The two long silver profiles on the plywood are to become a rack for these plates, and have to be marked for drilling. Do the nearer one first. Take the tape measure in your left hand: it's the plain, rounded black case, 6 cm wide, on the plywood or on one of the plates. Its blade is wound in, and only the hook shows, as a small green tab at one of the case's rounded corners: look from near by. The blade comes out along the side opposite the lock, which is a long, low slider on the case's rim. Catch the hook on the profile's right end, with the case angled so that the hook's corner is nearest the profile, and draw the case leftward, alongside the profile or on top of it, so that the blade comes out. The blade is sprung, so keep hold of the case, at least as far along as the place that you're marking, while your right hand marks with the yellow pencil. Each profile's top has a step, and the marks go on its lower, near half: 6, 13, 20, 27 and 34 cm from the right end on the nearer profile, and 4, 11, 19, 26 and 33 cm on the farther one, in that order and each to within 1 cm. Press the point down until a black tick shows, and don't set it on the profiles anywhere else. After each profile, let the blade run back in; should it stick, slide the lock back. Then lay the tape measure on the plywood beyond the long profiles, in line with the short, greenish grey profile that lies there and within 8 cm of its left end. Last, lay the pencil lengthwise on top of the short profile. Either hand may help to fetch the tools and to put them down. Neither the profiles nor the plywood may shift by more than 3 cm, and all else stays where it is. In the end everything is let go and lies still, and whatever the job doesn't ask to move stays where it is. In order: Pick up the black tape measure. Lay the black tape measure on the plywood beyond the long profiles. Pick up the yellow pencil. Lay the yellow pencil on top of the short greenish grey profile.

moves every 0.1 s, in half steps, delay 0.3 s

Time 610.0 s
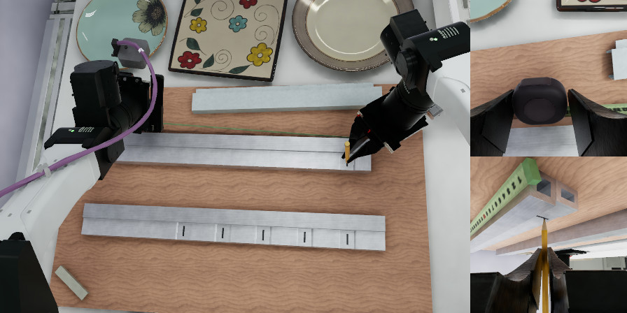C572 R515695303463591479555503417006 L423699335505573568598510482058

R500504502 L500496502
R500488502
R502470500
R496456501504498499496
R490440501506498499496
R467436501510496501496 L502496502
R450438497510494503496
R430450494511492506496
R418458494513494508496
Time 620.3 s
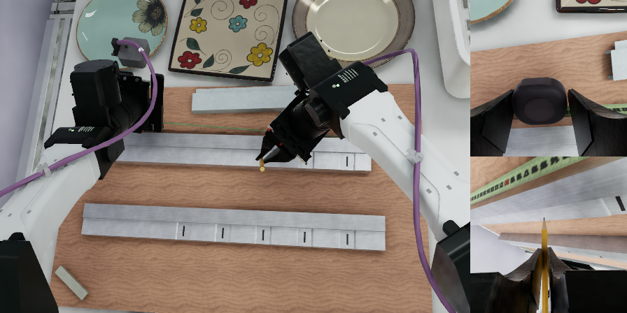C572 R479694305452588500564536432006 L423699335506573568598510482058

R500506500
R502506498
R502506498
R502504498
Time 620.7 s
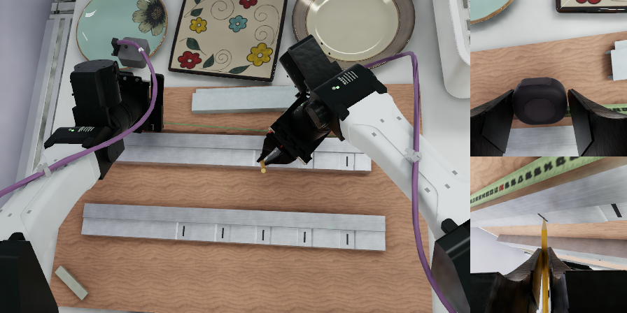C572 R479696305452588500564535432006 L423699335506573568598510482058

R502504498
R502504498
R502504498
R502504498
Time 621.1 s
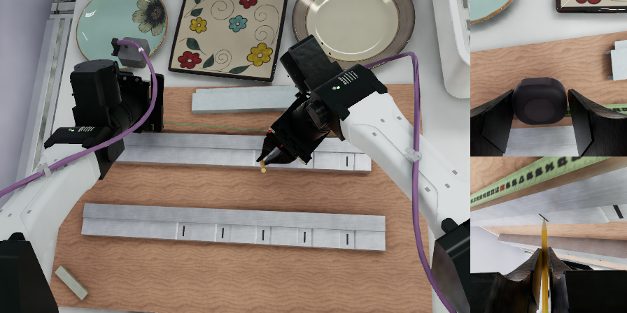C572 R479696305451587500564536432006 L423699335506573568598510482058

R503504496
R502504498
R503486496
R503468496
R496454497502500500496
R492440499
R467436503511496508496
R445434504516494513496
R426450505520492517496
R411462503521490519496
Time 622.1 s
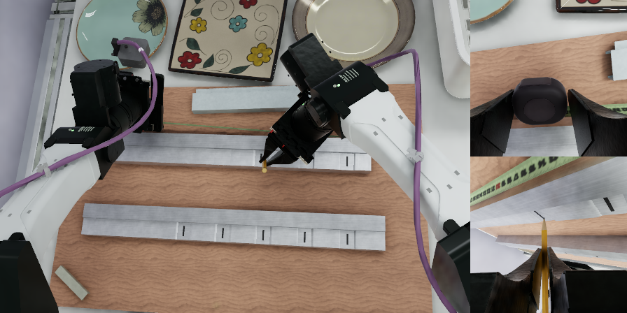C572 R480694305454589499565533431006 L423699335506573568598510482058

R411474511523492522496
R418482518523494522496
R440488523519498519496
R456496522516500516496
